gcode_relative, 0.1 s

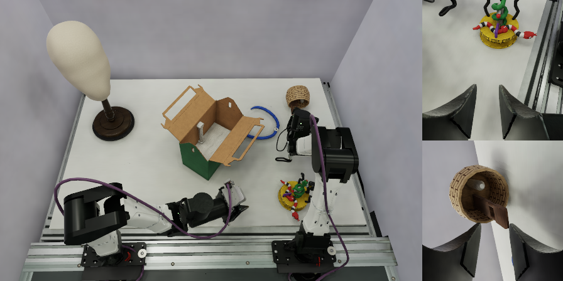R 533 -369 56, 81 -44 -39, -34 17 -92, 38. L 136 -112 108, 37 -90 -21, -93 -38 -1, 30. Camera -154 3 952, 53 -1 -85, -1 -100 1

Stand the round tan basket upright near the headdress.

T1 G91 G1 X2.8 Y-1.2 Z-0.1 A0.0 B0.0 C0.0 S38.2
T2 G91 G1 X0.0 Y0.0 Z0.0 A0.0 B0.0 C0.0 S30.2
